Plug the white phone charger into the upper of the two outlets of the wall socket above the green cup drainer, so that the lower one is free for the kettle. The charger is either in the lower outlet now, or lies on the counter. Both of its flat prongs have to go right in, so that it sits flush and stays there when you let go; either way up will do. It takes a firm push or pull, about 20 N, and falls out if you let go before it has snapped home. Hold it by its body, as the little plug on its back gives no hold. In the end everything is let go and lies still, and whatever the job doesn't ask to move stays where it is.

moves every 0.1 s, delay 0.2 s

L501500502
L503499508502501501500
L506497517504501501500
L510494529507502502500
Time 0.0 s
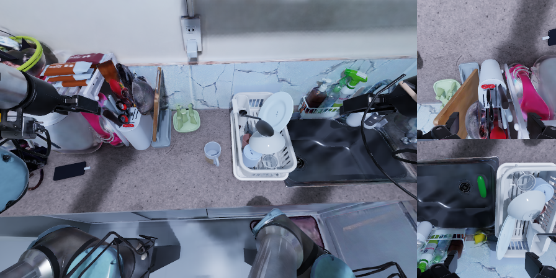C558 R592585319504587549400502505088 L407591326500588547400499501087

L515493541509503503500
L520490553512504504500
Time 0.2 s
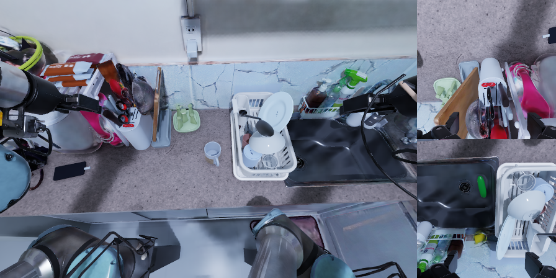C558 R592585319504587549400502505088 L407590327500588548400499502087

L526488563515505505500
L533487571517505505500
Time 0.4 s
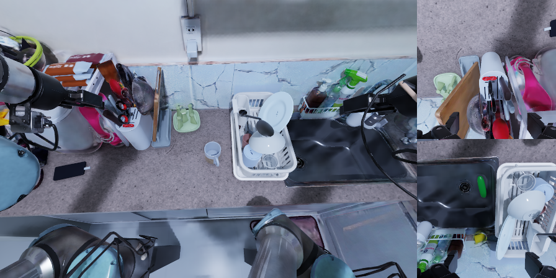C558 R592585319504587549400502505088 L409589332499586552400498503087

L539485577519506506500
L545484580521505506500
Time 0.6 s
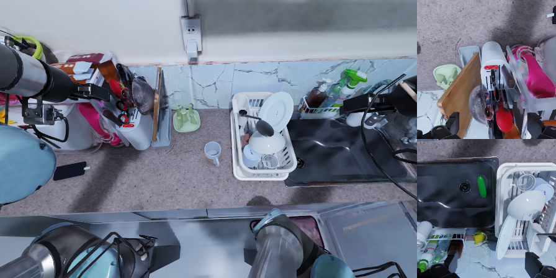C558 R592585319504587549400502505088 L412588340499583556400495504087

L551483582523505505500
L556483581524505505500
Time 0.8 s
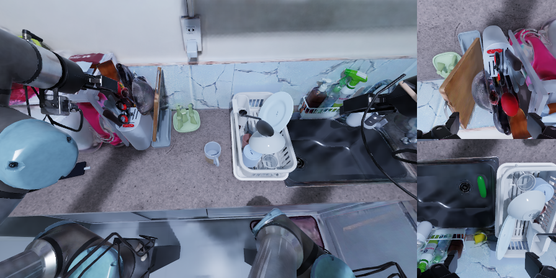C558 R592585319504587549400502505088 L416586349498578563400493506087

L561483578525504504500
L565484573526504503500
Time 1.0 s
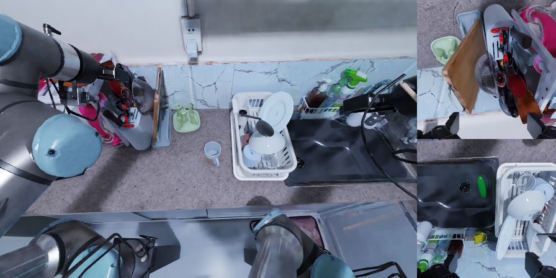C558 R592585319504587549400502505088 L422584359498572570401490508087

L567485567527503502500
L569487559527502501500
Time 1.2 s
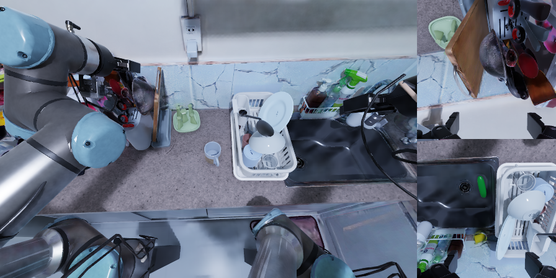C558 R592585319504587549400502505088 L429582369498564577401487508087

L569490551526501500500
L569493542526500498500
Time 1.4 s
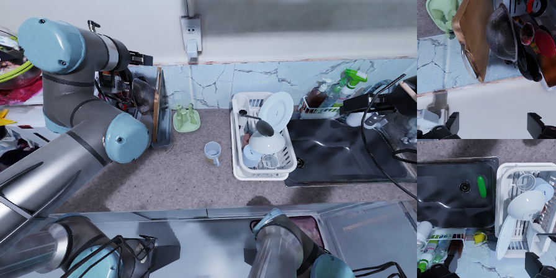C558 R592585319504587549400502505088 L437579377499555584401485508087

L567497533525499497500
L564501524524499496500
